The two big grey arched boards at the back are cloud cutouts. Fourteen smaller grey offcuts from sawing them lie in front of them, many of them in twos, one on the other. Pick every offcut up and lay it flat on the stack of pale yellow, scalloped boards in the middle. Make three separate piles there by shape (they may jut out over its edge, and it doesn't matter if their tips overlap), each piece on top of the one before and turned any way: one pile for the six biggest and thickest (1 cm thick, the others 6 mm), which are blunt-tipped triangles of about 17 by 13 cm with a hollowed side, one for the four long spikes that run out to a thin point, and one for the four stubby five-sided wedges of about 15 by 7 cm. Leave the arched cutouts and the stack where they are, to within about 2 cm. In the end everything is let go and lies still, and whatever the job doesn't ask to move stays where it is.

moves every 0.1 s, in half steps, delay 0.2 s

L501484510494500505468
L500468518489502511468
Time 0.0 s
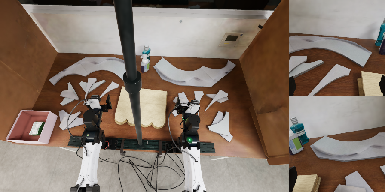C561 R563688346509511599598515489096 L433687352501511599600492500096

L498466538468504523485
L497458555457506534500
L502476570444516543500
L509490579436526548500
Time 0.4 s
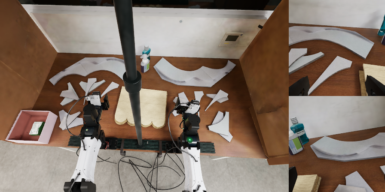C561 R563688346509511599598515489096 L433688357501532595600498500064

L510500585434534550500
L508506592436540548500
L505512596440546544500
L505510602441550540500
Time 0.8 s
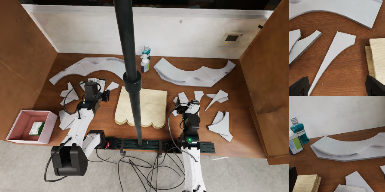C561 R563688346509511599598515489096 L435695368502574567597513482064

L508508608441554536500
L508512610440556530500
L499512602452552521500
L492514591463546513500
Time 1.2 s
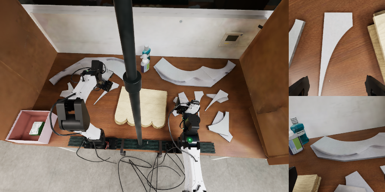C561 R563688346509511599598515489096 L435701381501597525587511453064

L486544549472532507500
L482576518476522502500
L484560499484514501500
L484532501492508501500
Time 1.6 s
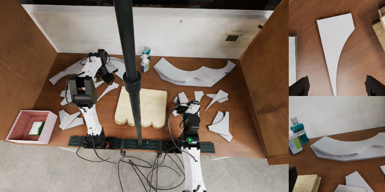C561 R563688346509511599598515489096 L435709389500600503577502437064

L488506503
L490504503
L490502505
L490504505
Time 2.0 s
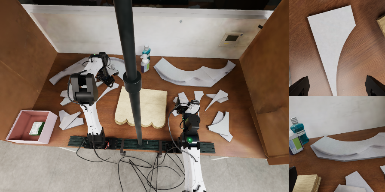C561 R563688346509511599598515489096 L434712389500600499576499435064

L492502505
L496502504
L498502504
L500502504
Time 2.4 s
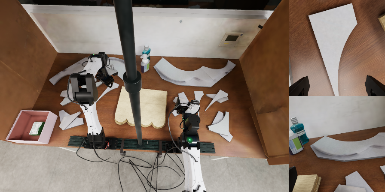C561 R563688346509511599598515489096 L433713389500600499575499434064

L500500504
L500498504
L498498504
L500498504
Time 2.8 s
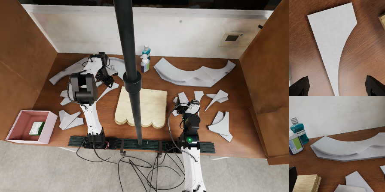C561 R563688346509511599598515489096 L433713389500600499575499434064

L500498504
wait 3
L490520497
L479544492
L474570480
L477584468490500501500
L489576471490502501500
L497566468488502501500
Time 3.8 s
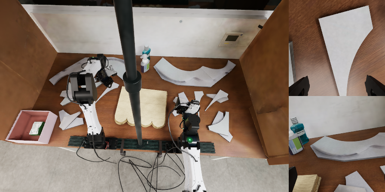C561 R563688346509511599598515489096 L430720392500600504576503435064

L500546476490502501500
L500534480492502499500
L500524480492502499500
L502520478492502499500
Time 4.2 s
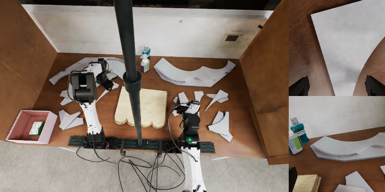C561 R563688346509511599598515489096 L429727391500600503576502435064

L502516478492502499500
L502516478494502499500
L502516478494502499500
L502514476492502499500
L500508482
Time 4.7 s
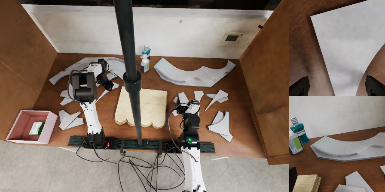C561 R563688346509511599598515489096 L429728391500600502576502435064

L501504488
L501504490
L501502494
L500502496
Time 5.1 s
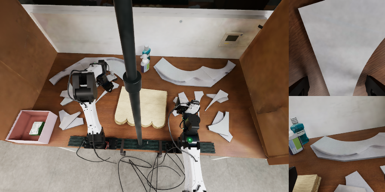C561 R563688346509511599598515489096 L429729389500600501575500434064

hold
L500504498
L500506498
L500506496
L500508496
L499506494
L499506494
L499506494
L499506494
L499506494
L499506494
L499506494
L499506494
L499506494
L501506494
L501506494
L499506494498500500460
L499506494498500500460
L498506498500500502460
L498506500500500502464
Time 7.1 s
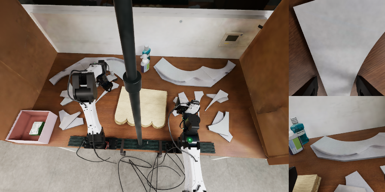C561 R563688346509511599598515489096 L430729388501600500575499434037

R506488501491500493500 L499462510506500501464
R512474505485502485500 L498418520510498503464
R513468513465496473500 L528376520512488501490
R510456521455488466500 L557338533522476502490
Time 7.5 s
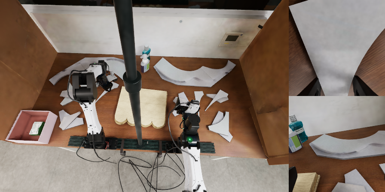C561 R563690347510516598598514488096 L430729387501600498575498434037

R509470529440478457500 L602340539530446501490
R507480533432470454500 L638360534532422499490
R509496537430460454500 L664414513522394498490
R512504541432454458500 L675452498516374497490
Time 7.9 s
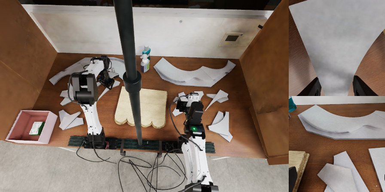C561 R566691349510554583599492494096 L441713385499600496584499446037

R516514545432446462500 L688458489516360495490
R517520549433440466500 L696456486517350492490
R521518554435434474500 L703462479517344490490
R523522554436430480500 L712470470515338489490
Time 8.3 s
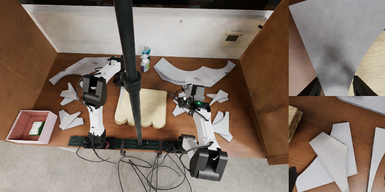C561 R568698352506585553596480521096 L465711380498600497599502489037

R517522555447432487500 L704482465513346487490
R507522554457436492500 L694488466512356483490
R494538527468456497500 L617506479505390489490
R486558503474474500500 L538522495498424498490
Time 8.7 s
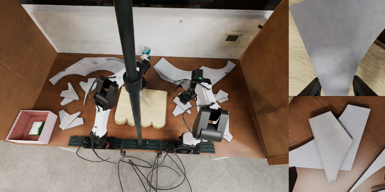C561 R570706358500599511579493561096 L496712372499600500584501555037

R488540497486486499500 L501508516500454498490
R492520497492492499500 L502494520504472496490
R496506498498494498500 L511484513505484493490
R496506498 L515482511505490493490
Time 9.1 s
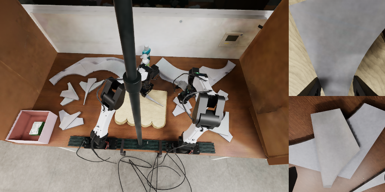C561 R569712359499600501573500568096 L500717370497600496565505576037

R496506498 L515482511505492493490
R496506498 L515482511505494493490
R498504500 L515482511505494493490
R498504500 L515482511505496493490
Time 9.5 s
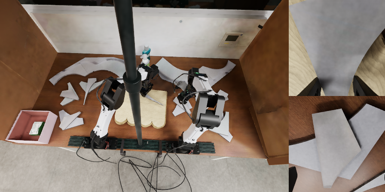C561 R569712359499600500572500569096 L500717370497600496563505578037

R500504500 L515484509506498495490
L511486507506500495490
L506492503
L504492500
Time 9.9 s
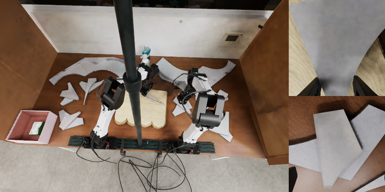C561 R569713359499600500572501570096 L501716371498600498561502579037

L502492498
L502492498
L500494500
L500494500
L500494500
L500494500
L500494500
L500494500
L500496500
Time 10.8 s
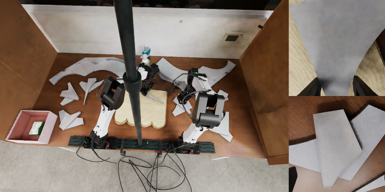C561 R569713359499600500572501570096 L501716371499600499561502579037

hold
hold
hold
R498520496 L500514498
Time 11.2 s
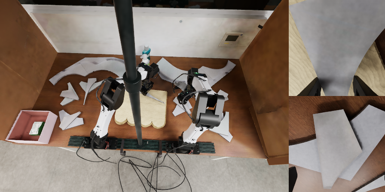C561 R569713359499600500572501570096 L501715371499600499561501579037

R495540494500496500500 L502526498
R495556490498496498500 L500536496
R495562490 L495542490494502505490
R495554492498496498500 L495538492494502505490
R497544492 L495538492492502505490
